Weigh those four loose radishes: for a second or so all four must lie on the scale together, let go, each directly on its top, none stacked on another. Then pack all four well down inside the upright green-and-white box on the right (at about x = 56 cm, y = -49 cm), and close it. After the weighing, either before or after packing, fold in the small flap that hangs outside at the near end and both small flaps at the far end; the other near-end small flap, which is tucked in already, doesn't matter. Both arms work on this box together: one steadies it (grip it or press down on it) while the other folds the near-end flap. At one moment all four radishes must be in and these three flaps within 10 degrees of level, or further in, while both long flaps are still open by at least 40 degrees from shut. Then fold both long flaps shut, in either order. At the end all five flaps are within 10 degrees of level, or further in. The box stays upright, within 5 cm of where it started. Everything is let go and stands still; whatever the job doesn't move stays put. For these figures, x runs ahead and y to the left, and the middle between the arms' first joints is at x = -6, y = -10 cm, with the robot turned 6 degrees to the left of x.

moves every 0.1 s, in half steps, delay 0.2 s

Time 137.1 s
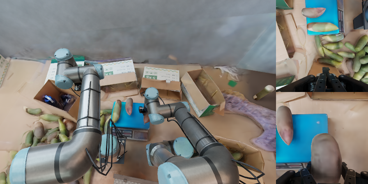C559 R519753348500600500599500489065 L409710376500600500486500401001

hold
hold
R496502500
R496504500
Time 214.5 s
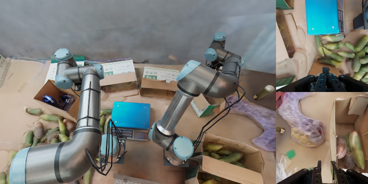C559 R656730430530594488408526471011 L409710376500600500486500401001

R505484478500500502492
R501492488
R500496492
R500498494
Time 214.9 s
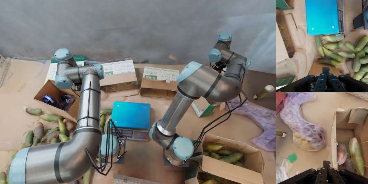C559 R657727426530595488408525471000 L409710376500600500486500401001

hold
hold
hold
hold
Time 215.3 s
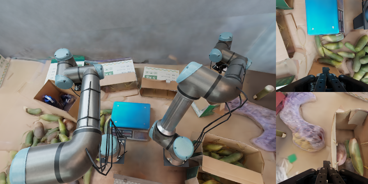C559 R657726425530595488408525471000 L409710376500600500486500401001

hold
R506506498498500502500
R519526483493498510500
R540552460485494525500
R560582432477490543500
R578608401472486564500
R586626371471484582500
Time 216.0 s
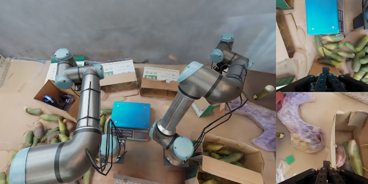C559 R660730422524596484407518469000 L409710376500600500486500401001

R589634346476484598500
R582630329486486609500
R573620319497492616500
R563602320511498618500
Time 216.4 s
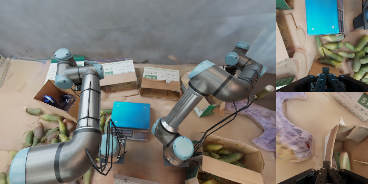C559 R671745406491596473409481463000 L409710376500600500486500401001

R554582328521504613500
R545562343530508602500
R538544363533512590500
R530528390532514572500
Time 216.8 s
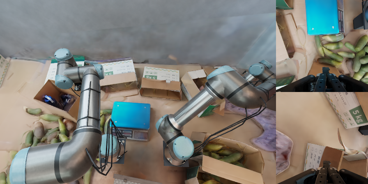C559 R678758384447582476429442460000 L409710376500600500486500401001

R523518420527514552500
R515510449518510533500
R510506471511506519500
R505504486505504510500
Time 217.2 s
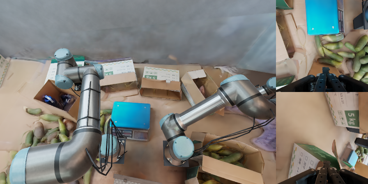C559 R682761372425565489445429456000 L409710376500600500486500401001

R504504494
R502504498
hold
hold
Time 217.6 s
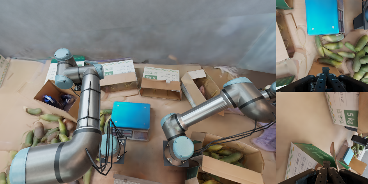C559 R682761370423563491447428455000 L409710376500600500486500401001

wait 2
L502500508
L514502531504498500500
L530504568508496500500
L555506613514492497500
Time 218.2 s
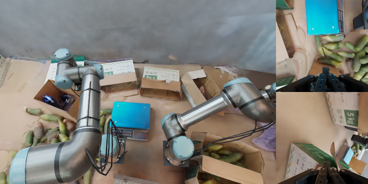C559 R682761370422562491447428455000 L409710376500600500486500401001

L584508657520488495500
L620512697523484491500
L660518731527482486500
L637514686521486489500
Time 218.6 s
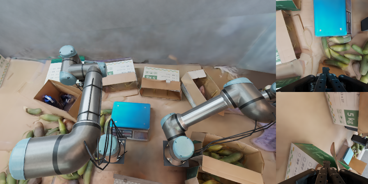C559 R682761370422562491447428455000 L416711391501600506489506401001

L672520700523486485500
L715526712525484478500
L680522670521486483500
L731530683523484475500
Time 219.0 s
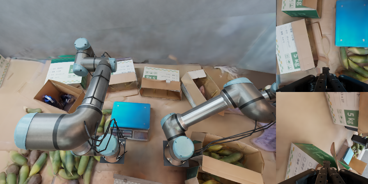C559 R682761370422562491447428455000 L435713416506599516497516401001

L678524630515490481500
L737532644516488473500
L685526605513492479500
L753536617514488469500
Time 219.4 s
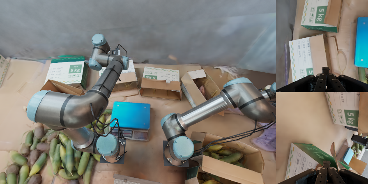C559 R682761370422562491447428455000 L460716436514596525504525403001

L699530586511492475500
L770542592510490467500
L710534566506492474500
L780546561506492466500
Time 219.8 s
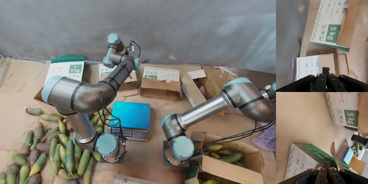C559 R682761370422562491447428455000 L486720449523592531511529405001

L717536541504494472500
L784550531502494464500
L719538517500496472500
L783552501498494462500
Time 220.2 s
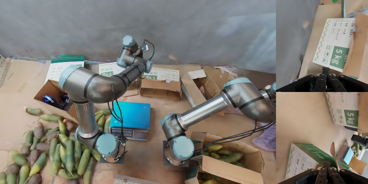C559 R682761370422562491447428455000 L516725456534588534518529406001

L718540493498496470500
L773554472496496462500
L709542472496498472500
L755554447492498464500
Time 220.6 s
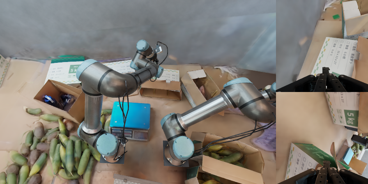C559 R682761370422562491447428455000 L546731457545583534524526406001

L694542454492500472500
L732554428488500467500
L755562405484502463500
L707550418486502471500
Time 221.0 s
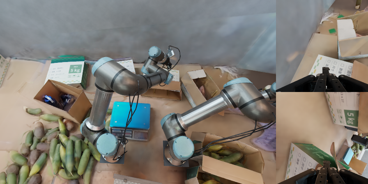C559 R682761370422562491447428455000 L573737451555577532528520406001

L714556399484502469500
L704554390484504471500
L693554382482504471500
L668550390484504475500
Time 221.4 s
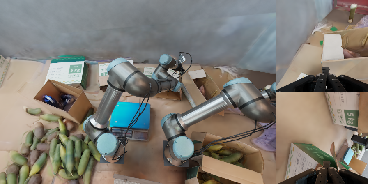C559 R682761370422562491447428455000 L600743440565571527529510405001

L627538412487504481500
L583526441491502487500
L548516465496502492500
L525508480
